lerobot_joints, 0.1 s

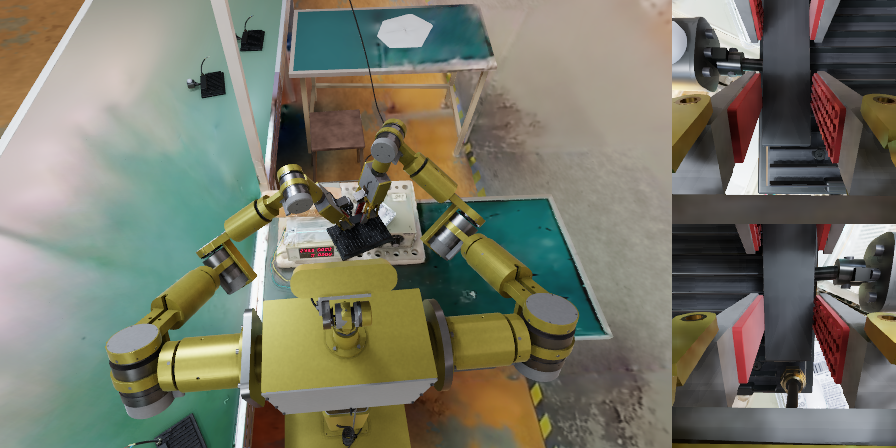R joints -28 103 -135 72 50 -113 132, 485 -96 285, -7 21 -98, 93 36 1, 30. L joints -143 -108 148 -87 -39 97 -9, 466 -48 288, 16 -42 -89, -93 -36 0, 31. Camera -192 18 1323, 53 -2 -85, -7 -100 -2
{"right_j1.pos": -28.2, "right_j2.pos": 103.5, "right_j3.pos": -134.6, "right_j4.pos": 72.1, "right_j5.pos": 50.3, "right_j6.pos": -113.5, "right_j7.pos": 132.4, "right_grip.pos": 36, "left_j1.pos": -142.9, "left_j2.pos": -107.5, "left_j3.pos": 148.0, "left_j4.pos": -87.3, "left_j5.pos": -39.4, "left_j6.pos": 97.1, "left_j7.pos": -8.6, "left_grip.pos": 37}

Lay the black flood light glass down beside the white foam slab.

{"right_j1.pos": -28.2, "right_j2.pos": 103.4, "right_j3.pos": -134.7, "right_j4.pos": 72.1, "right_j5.pos": 50.3, "right_j6.pos": -113.5, "right_j7.pos": 132.4, "right_grip.pos": 0, "left_j1.pos": -142.9, "left_j2.pos": -107.5, "left_j3.pos": 148.0, "left_j4.pos": -87.4, "left_j5.pos": -39.4, "left_j6.pos": 97.0, "left_j7.pos": -8.6, "left_grip.pos": 68}
